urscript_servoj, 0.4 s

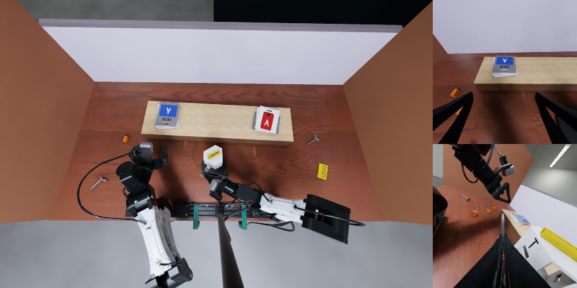R joints 71 73 11 60 9 -27, 143 69 187, 48 88 -3, 79 -41 45, 3. L joints 30 29 25 -20 27 12, 249 292 208, 93 -4 -37, -4 -100 0, 98. Camera 23 32 896, 34 -1 -94, 1 -100 1
servoj([1.2340, 1.2691, 0.1874, 1.0469, 0.1513, -0.4655]) # right
rq_move(246) # right
servoj([0.5188, 0.5103, 0.4310, -0.3573, 0.4757, 0.2096]) # left
rq_move(1) # left

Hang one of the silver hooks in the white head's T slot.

servoj([1.2076, 1.2332, 0.1840, 1.0295, 0.1091, -0.4609]) # right
rq_move(255) # right
